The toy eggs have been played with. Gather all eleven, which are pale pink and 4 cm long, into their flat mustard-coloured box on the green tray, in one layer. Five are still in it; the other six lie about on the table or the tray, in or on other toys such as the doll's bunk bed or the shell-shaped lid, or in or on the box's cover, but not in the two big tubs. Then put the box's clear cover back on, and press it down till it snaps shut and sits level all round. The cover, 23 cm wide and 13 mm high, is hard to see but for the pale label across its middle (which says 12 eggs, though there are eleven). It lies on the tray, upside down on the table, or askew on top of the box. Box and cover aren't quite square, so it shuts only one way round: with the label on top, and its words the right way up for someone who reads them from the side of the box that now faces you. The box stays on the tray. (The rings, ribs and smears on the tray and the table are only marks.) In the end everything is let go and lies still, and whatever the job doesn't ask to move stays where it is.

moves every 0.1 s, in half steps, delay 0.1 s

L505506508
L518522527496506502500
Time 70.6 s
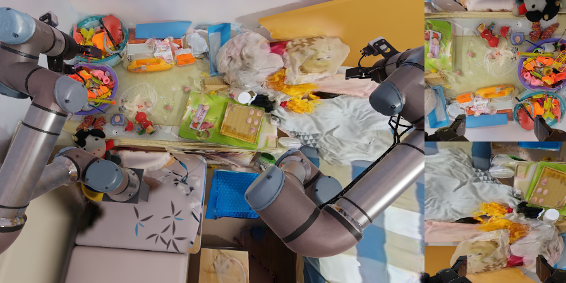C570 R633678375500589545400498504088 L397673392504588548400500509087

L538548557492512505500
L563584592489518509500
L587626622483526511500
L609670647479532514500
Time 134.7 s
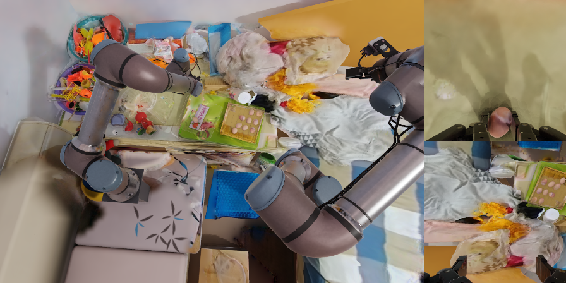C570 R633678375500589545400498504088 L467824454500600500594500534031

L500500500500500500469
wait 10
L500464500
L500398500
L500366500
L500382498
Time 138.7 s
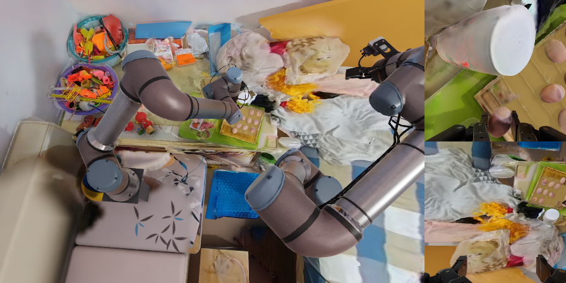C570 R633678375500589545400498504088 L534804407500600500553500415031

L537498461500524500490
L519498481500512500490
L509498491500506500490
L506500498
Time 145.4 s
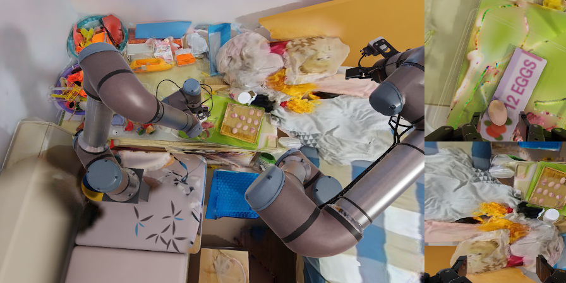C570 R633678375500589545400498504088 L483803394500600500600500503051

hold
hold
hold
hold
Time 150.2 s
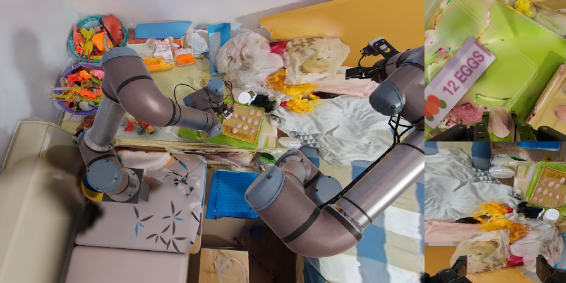C570 R633678375500589545400498504088 L516802395501600500594500534029

L648516473500454502490
L611512476500466502490
L573510483498478502490
L541508489498486500490
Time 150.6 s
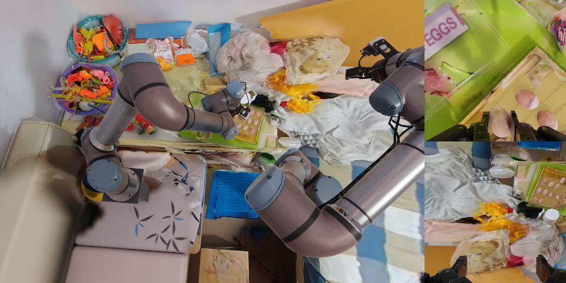C570 R633678375500589545400498504088 L533803392500600500587500550029

L520508495498494500490
L510506497
L504506498
L502506498
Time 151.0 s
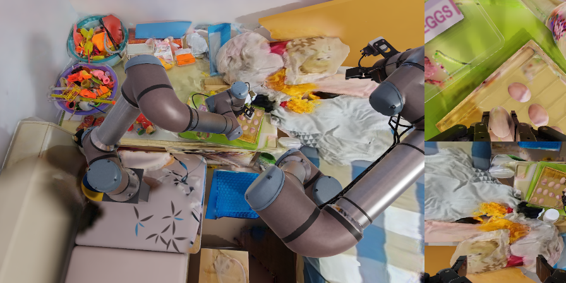C570 R633678375500589545400498504088 L536803391500600500585500552029

L500506498
L498504498
hold
hold
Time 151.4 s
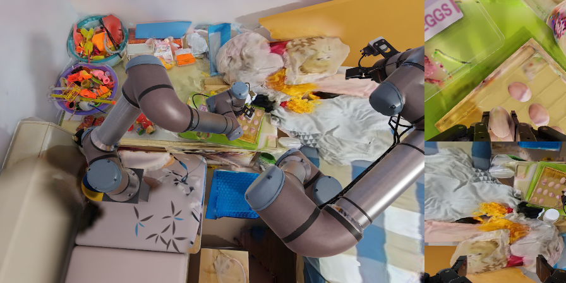C570 R633678375500589545400498504088 L536804391500600499585500552029

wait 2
L500518500
L502548500
L504566500
L504558500
L504540500
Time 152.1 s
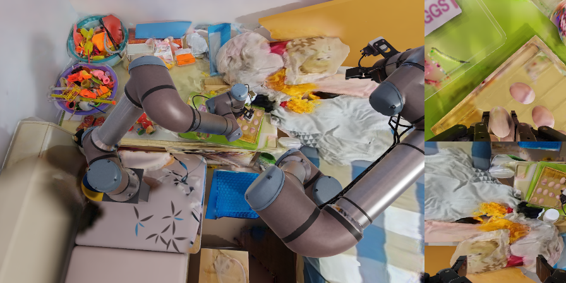C570 R633678375500589545400498504088 L536808391500600499585500552029

L504522502
L502510502
L502504502
hold
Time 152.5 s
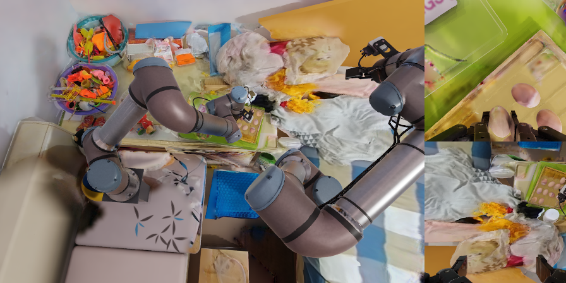C570 R633678375500589545400498504088 L536812391500600499585500552029

hold
hold
hold
L500498500502500500523
L500498500502500500523
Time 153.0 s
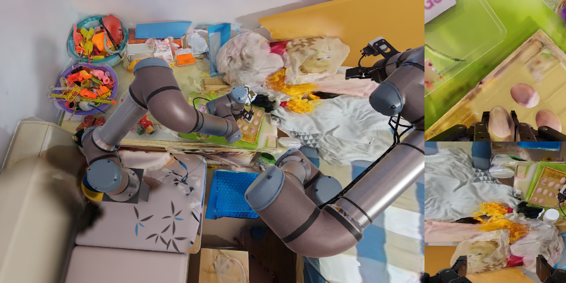C570 R633678375500589545400498504088 L536812391500600499585500552029

L500472500500500500523
L500444498500500500523
L484424497500500500522
L468414496500500500507
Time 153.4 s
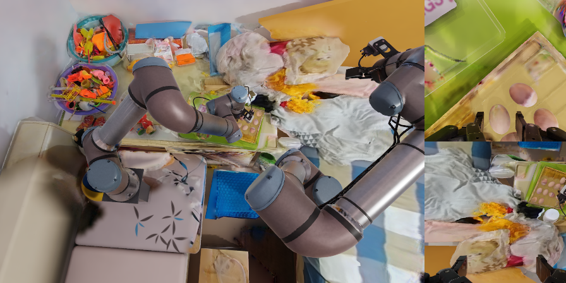C570 R633678375500589545400498504088 L536809391500600500585500552051

L468432496
L472452498
L482472497
L490486499
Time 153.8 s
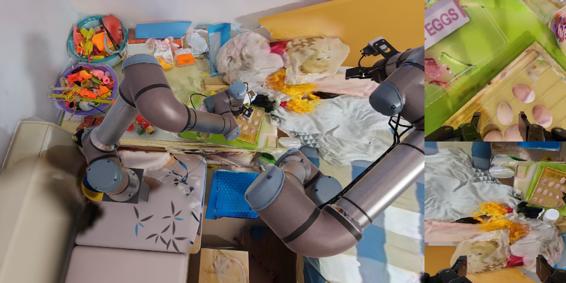C570 R633678375500589545400498504088 L533801390500600500585500552051

L494492498
L496496500
L496496500
hold
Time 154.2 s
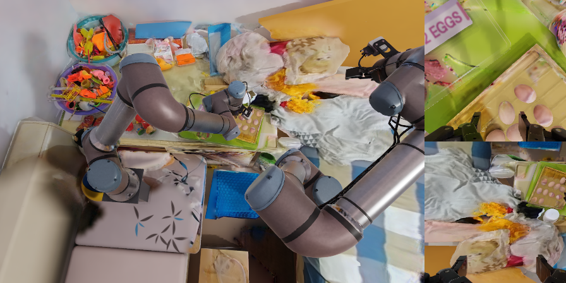C570 R633678375500589545400498504088 L532800390500600500585500552051

hold
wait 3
L492504501500494500500
L462514501504482498500
L420524502508466495500
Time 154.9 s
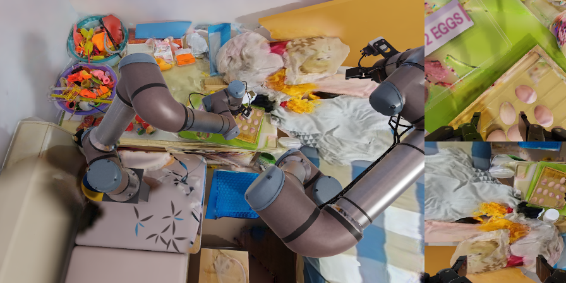C570 R633678375500589545400498504088 L531800390500600500585500553051

L372532499512448493500
L325534496515430491500
L291532489517418489500
L270524482519412487500
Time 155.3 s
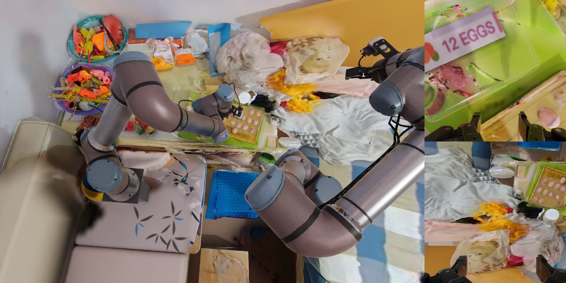C570 R633678375500589545400498504088 L515804390502600505570495571051

L272514476517414485500
L294504473515424485500
L338498475513442487500
L393496484509460491500
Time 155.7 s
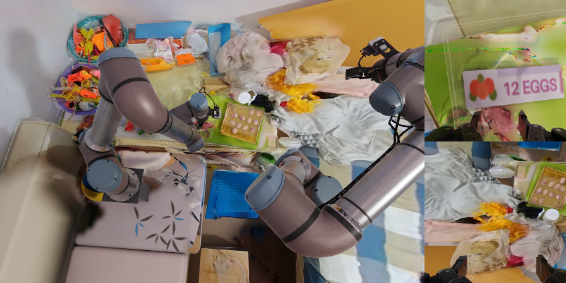C570 R633678375500589545400498504088 L489806387505599513542486590051

L437496490506476496500
L468498496504488498500
L484498499502494498500
L494500500
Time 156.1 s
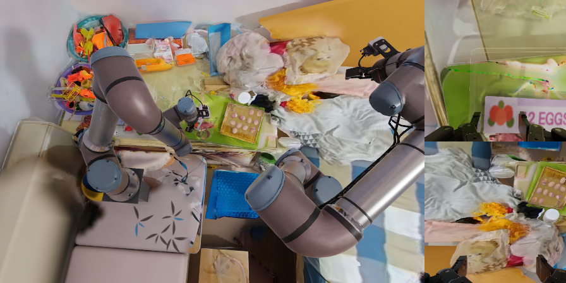C570 R633678375500589545400498504088 L481806386505599516533483593051

L498500500
hold
hold
hold
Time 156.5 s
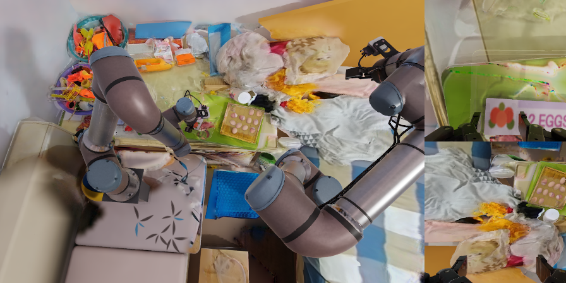C570 R633678375500589545400498504088 L481806386506598517532482593051

hold
R500500504
R499502518498500504500
R499506538494502506500
R497514566491504511500
R491524597487506515500
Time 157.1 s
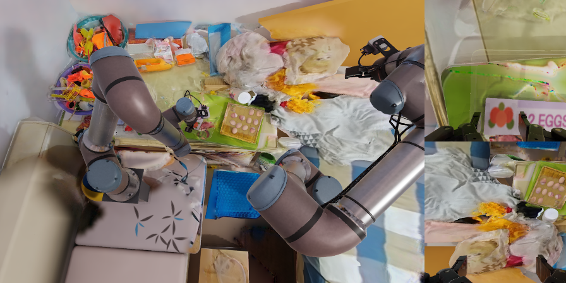C570 R633679377498590544400496505088 L481806386506598517532482593051

R479538628483508519500
R461556659479508522500
R435580689475510522500
R403608715473512520500
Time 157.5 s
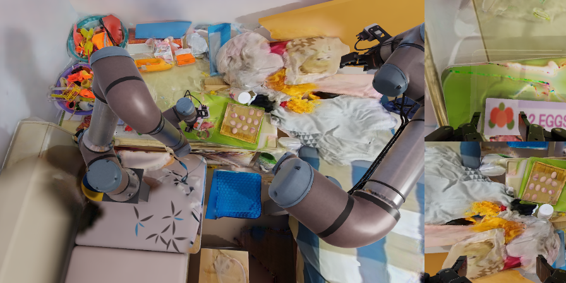C570 R631682391493592539401489508088 L481806386506598516532483593051

R414592671479510514500
R383618683477510512500
R345646690473512510500
R366624650478510508500
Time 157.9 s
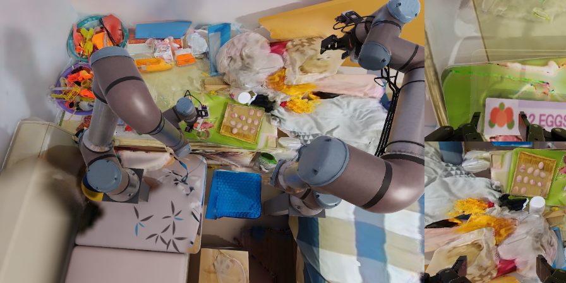C570 R619696416487595529403483515088 L481806386506598516532483593051

R323658661474510506500
R362622614482508503500
R312662624478510502500
R354628589484508501500
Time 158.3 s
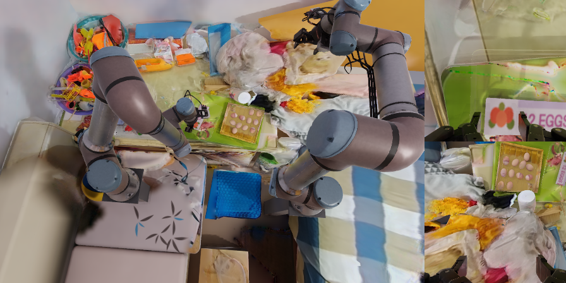C570 R600713434486597520404482520088 L481806386506598516532483593051

R298674595480510497500
R340636568486508497500
R286684567484508495500
R333644546488506497500
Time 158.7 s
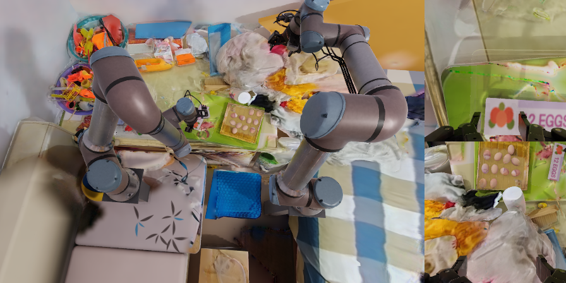C570 R579731444487598513405484525088 L481806386506598516532483593051

R280692538485508493500
R329650522488506495500
R282694508485508493500
R332650500489508493500
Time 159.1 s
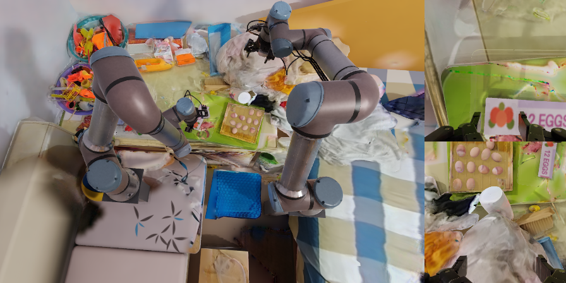C570 R556752448489599508405488529088 L481806386506598516532482593051

R292690483489508491500
R342646481491506493500
R311682461491508491500
R357638466493506492500
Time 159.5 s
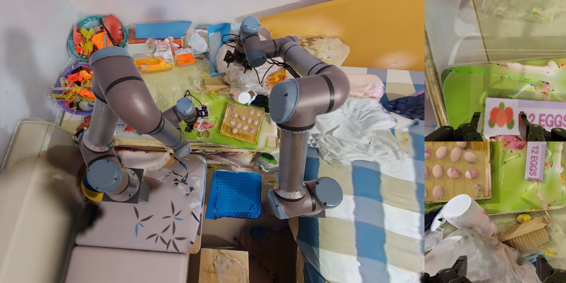C570 R534772447493600504406492532088 L481806386506598516532482593051

R334666448493506490500
R327680430493506490500
R361646442495506492500
R365646433495506492500
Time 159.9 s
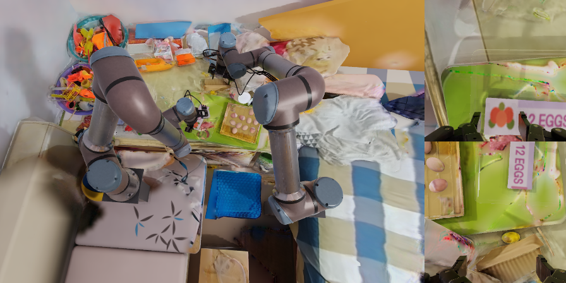C570 R514792440497600501406497535088 L481806386506598516532482593051

R385628436497506492500
R410604446498504494500
R437572460
R462544475
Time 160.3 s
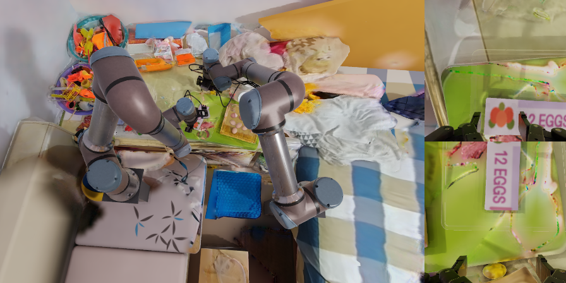C570 R501806433499600499407500537088 L481806386506598516532482593051

R479524487
R490512495
R496506498
hold
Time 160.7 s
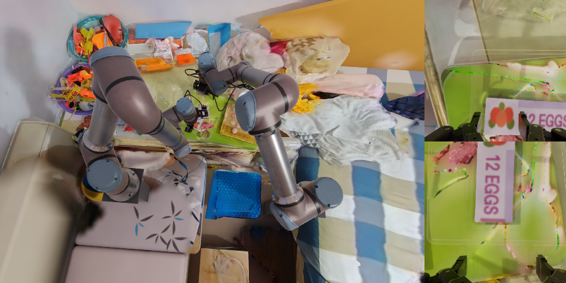C570 R498809432500600499407500537088 L481806386506598516532482593051

R502498502
R504496502
R504496502
R504496502
R504496502
R504496502
R502496502
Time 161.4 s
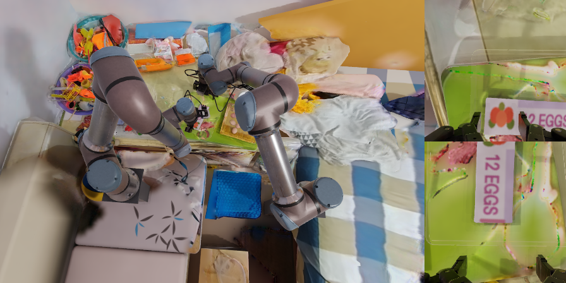C570 R499809432500600499407500537088 L481806386506598516532482593051

hold
hold
hold
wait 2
R498510500 L500508500500500500536
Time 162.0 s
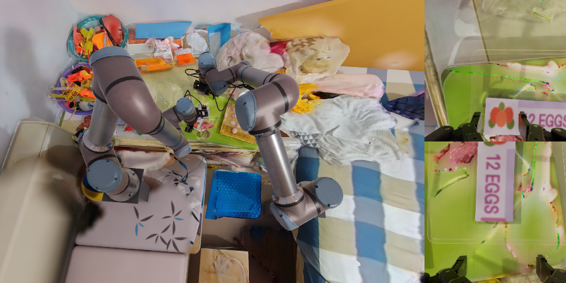C570 R499809432500600499407500537088 L481806386506598516532482593051

R498518500 L500516500500500500536
R498526500 L500524502500500500536
R498532502 L500530502500500500536
R498532502 L500530502500502500528
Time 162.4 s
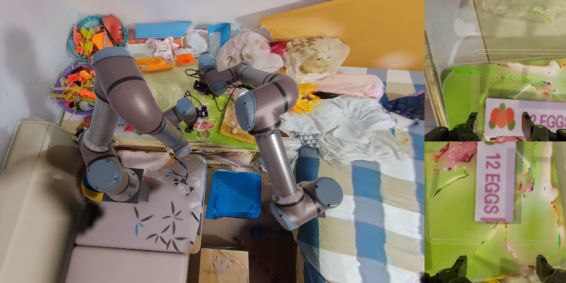C570 R499810432500600499407500537088 L481808386506598516532482593075

R498530502 L500528502500502500512
R498528502 L500526502
R498524502 L500522502
R498522500 L500520502
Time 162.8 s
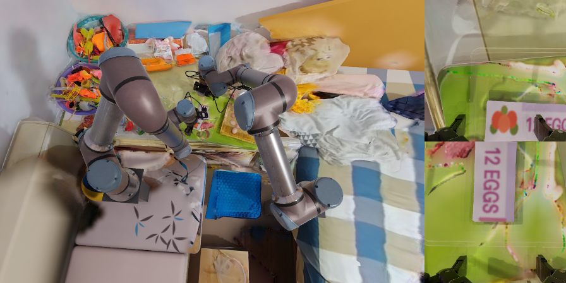C570 R499813432500600499407500537088 L481811386506598516533482593087

R498520500 L502518502
R498520500 L502518502
R500518500 L502516502
R500516500 L500514502
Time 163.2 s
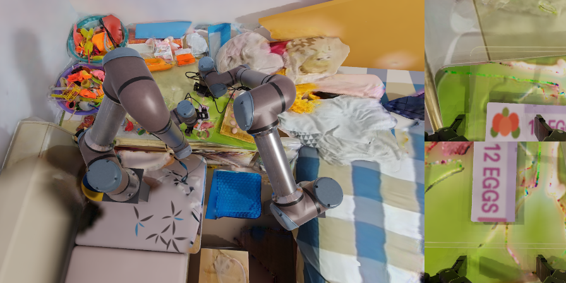C570 R499815432500600499407500537088 L481813386506598516533482593087

R500516500 L500514502
R498514500 L500512502
R498514498 L500512502
R498514500 L500512502
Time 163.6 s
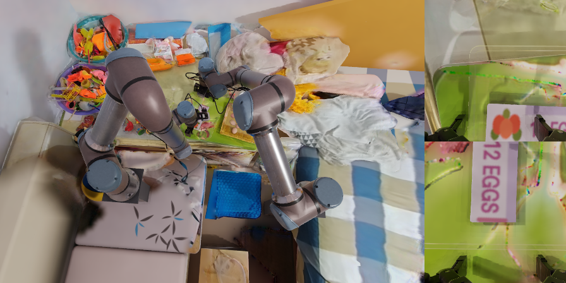C570 R499816432500600499407500537088 L481814386506598516533482593087

R498514498 L500512502
R498514498 L500510500
R498512498 L500510500
R498510496 L502508502
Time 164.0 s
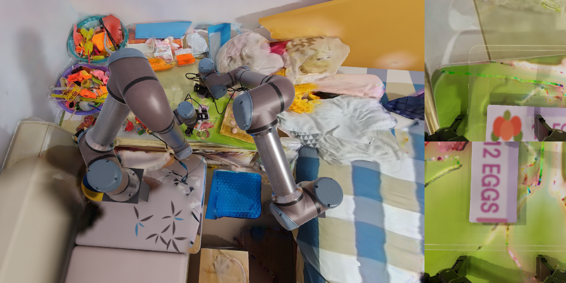C570 R499817432500600499407500537088 L481815387506598516533482593087

R498508496 L502506504
R498506494 L502504506
R495506492 L503502508
R497506490 L503502508
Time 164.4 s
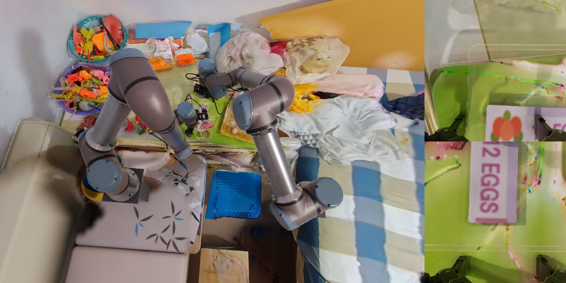C570 R499818432500600499407500537088 L481815387506598517533482593087

R495506490 L503502508
R497504492 L502504506
R498504494 L500504504
R498502496
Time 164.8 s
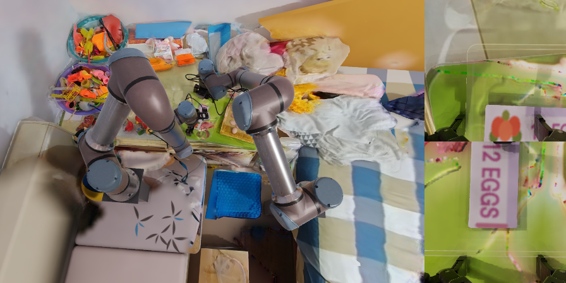C570 R498818431500600499407500537088 L482815388506598516533482593087

R498502496
R498502496
R498502496
R498502496
R498502496
R498464496 L500462502
R498424494 L500424502
R498426496 L502424504
R500438500 L500438502
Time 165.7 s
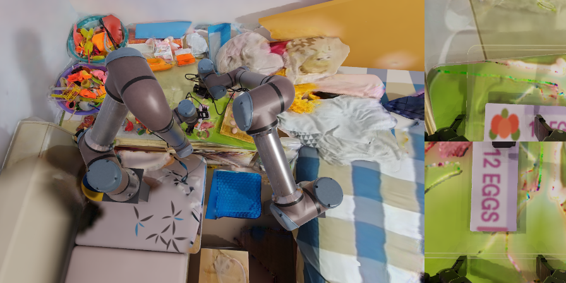C570 R498814431500600499407500537088 L482811388506598516533483593087

R500462500 L498462500
R500480500 L498480500
R500490500 L498490500
R500494500 L498496500
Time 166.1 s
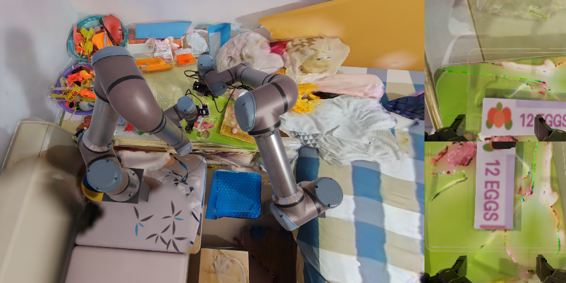C570 R498809431500600499407500537088 L482806388506598516533483593087

hold
hold
hold
hold
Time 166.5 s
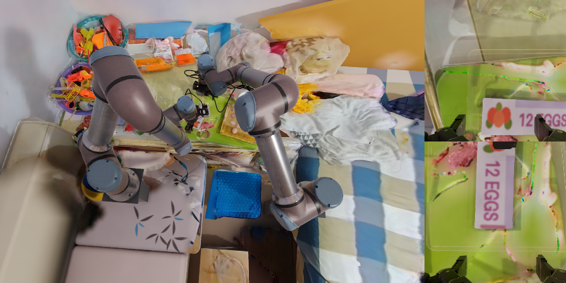C570 R498809431500600499407500537088 L482806388506598516533482593087

hold
R500510504 L500508498
R503516508 L500514498
R503522510 L500520496
R503528512 L500524496
R505528514 L500524496
R505526514 L500524496
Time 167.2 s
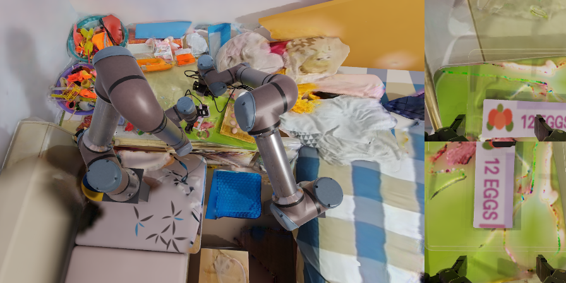C570 R498811431500600499407500537088 L481808388506598516533482593087

R505524512 L500522496
R505522512 L500520496
R505518510 L500516496
R505518508 L500514496
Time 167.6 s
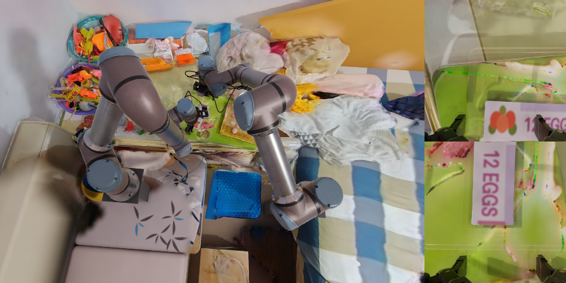C570 R498813433500600499407500537088 L481810388506598516533482593087

R502518506 L500514498
R502518504 L500514498
R502516502 L500514500
R502516502 L500514500
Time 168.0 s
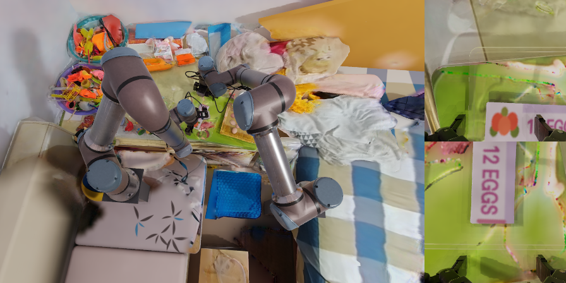C570 R498815433500600499407500537088 L481812387506598516533482593087

R502514502 L502512500
R502514502 L502512500
R502514502 L502510502
R502512502 L502508502
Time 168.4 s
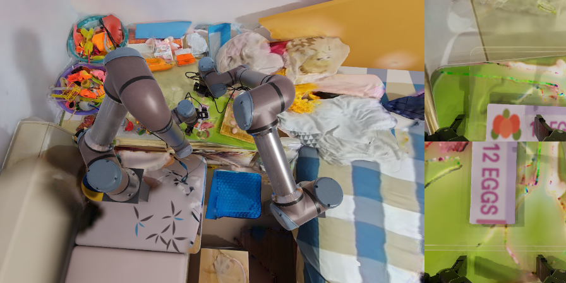C570 R498816433500600499407500537088 L481813387506598516533483593087

R502512502 L502508502
R500512502 L502508502
R500512502 L502510502
R500512500 L502510502
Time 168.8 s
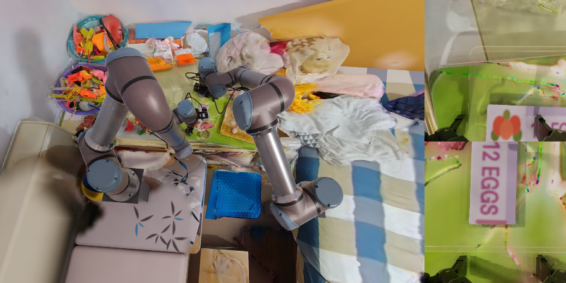C570 R498817433500600499407500537088 L481814388506598516533483593087

R500512500 L502508502
R502512500 L502508500
R502512500 L502508500
R502512500 L502508500
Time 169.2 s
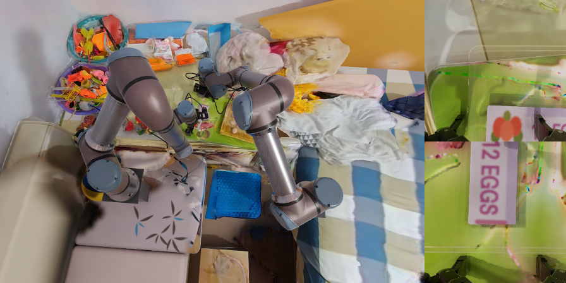C570 R498818433500600499407500537088 L481815388506598516533482593087

R502510500 L502506500
R502508500 L502504500
R502508500 L502504500
R502506500
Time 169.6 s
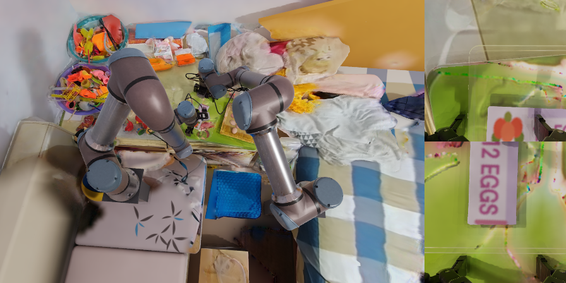C570 R498818433500600499407500537088 L481816388506598516533483593087

R500506500
hold
hold
hold
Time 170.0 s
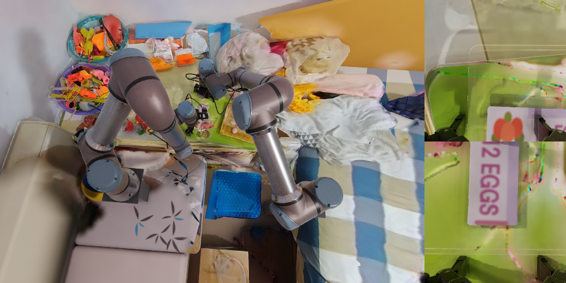C570 R498819433500600499407500537088 L482816388506598516533482593087

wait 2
L500500502
R500500498 L500502502
R500500496 L502502504
R500500494 L500502506
R499500492 L500500506
R499500490 L500500506
R497500488 L500500506
R497500488 L500500506
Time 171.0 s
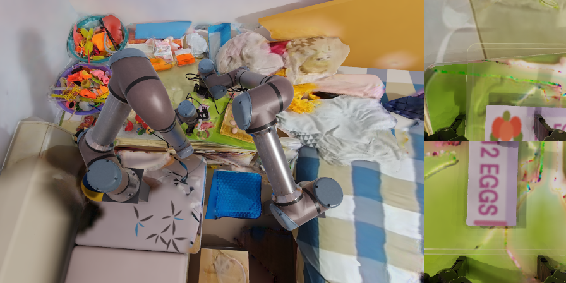C570 R498819433500600500407500537088 L482816388506598516533482593087

R497500490 L500500504
R497500490 L498500504
R497500492
R499500492
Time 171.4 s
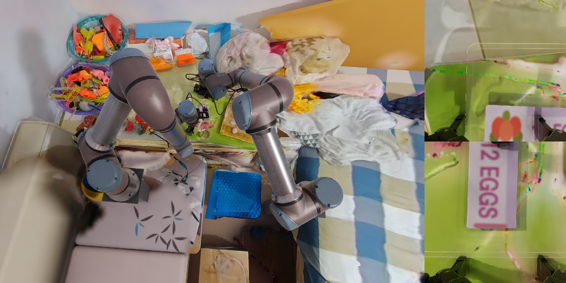C570 R498819433500600500407500537088 L482816389506598516533483593087

R497500492
R497500492
R497500492
R497500492
R497498492
R497494492 L500496502
R497490492 L500492502
R497484492 L500486502
R497472492 L500474502
R497460492 L500462504
R497444492 L500446502
R497432492 L500434502
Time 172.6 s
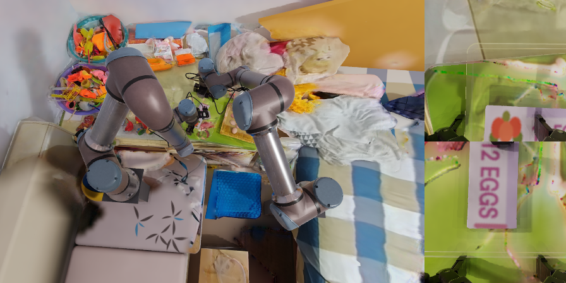C570 R498816432500600500407500537088 L482813389506599516533483593087

R497444492 L500444502
R497458492 L500458502
R497474492 L500474502
R497486492 L500484504
